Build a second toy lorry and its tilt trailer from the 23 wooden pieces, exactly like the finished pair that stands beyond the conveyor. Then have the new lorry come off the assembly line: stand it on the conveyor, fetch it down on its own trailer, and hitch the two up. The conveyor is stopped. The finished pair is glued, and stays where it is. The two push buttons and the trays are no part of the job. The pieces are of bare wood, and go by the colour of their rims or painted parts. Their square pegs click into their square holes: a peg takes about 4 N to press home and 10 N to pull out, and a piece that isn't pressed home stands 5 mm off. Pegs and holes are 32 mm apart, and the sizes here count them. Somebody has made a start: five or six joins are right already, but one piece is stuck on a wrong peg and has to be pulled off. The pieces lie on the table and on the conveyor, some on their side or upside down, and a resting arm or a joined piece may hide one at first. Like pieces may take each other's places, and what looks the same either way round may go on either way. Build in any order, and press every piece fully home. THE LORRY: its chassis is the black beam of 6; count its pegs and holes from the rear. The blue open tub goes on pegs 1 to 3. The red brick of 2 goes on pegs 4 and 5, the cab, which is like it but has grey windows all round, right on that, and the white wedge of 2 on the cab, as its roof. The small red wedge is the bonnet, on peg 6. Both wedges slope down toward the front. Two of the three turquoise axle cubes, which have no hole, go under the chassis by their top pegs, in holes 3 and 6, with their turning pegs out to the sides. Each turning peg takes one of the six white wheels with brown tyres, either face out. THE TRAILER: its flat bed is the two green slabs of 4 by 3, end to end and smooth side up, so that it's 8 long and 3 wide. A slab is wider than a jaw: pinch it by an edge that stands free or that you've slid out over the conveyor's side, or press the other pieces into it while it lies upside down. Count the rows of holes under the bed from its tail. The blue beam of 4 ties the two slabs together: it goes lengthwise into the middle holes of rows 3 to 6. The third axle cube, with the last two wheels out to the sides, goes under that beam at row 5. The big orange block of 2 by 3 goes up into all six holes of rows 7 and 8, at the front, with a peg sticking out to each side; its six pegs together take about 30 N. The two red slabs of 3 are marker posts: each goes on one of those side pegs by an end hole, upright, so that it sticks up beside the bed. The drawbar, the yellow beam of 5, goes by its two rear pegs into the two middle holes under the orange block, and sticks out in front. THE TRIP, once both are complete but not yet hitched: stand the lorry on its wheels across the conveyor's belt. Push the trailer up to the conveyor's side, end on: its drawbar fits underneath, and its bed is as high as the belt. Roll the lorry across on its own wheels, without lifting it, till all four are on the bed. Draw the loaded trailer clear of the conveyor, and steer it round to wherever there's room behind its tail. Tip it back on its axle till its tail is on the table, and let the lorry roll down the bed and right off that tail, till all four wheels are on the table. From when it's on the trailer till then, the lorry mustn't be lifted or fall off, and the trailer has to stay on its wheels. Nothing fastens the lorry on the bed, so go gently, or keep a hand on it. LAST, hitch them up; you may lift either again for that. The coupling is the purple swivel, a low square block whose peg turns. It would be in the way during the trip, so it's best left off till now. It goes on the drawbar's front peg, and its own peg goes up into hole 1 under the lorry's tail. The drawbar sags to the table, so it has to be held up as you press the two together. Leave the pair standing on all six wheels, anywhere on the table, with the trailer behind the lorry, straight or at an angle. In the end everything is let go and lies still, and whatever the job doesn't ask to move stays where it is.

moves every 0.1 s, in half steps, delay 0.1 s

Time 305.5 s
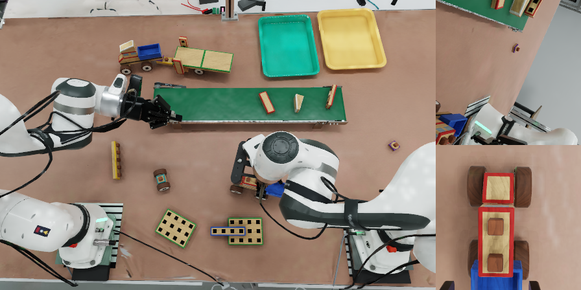C572 R527715290500600500525500597054e622585257 L463690335594533489534415540000e374584261

R492498502
R494498502
hold
hold
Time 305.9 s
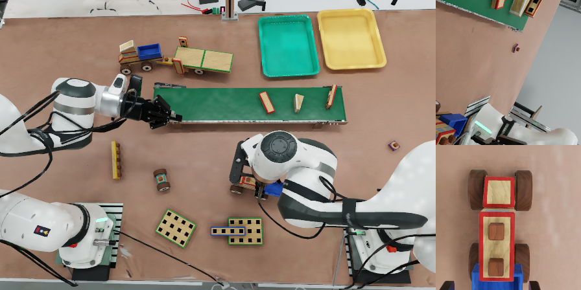C572 R526715290499600500525500597054e621585258 L463690335594533489534415540000e374584261

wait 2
R502506500
R502512500
R502524500
R502534500
R504544500
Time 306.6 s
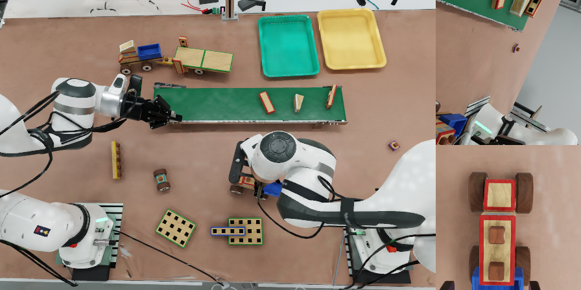C572 R525717290499600499525501597054e620585259 L463690335594533489534415540000e374584261

R506552500
R510552502
R510550504
R512542506
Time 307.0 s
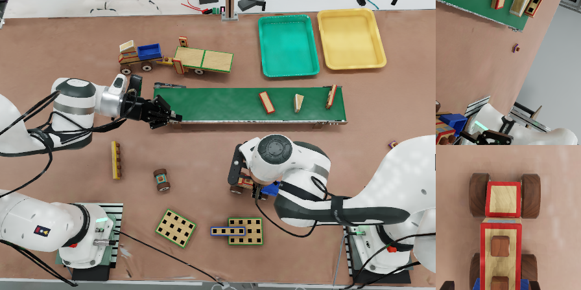C572 R524723289499600498525503597054e615586262 L463690335594533489534415540000e374584261

R512536508506500498500
R512528510506500498500
R512522510506502498500
R512516508506502498500
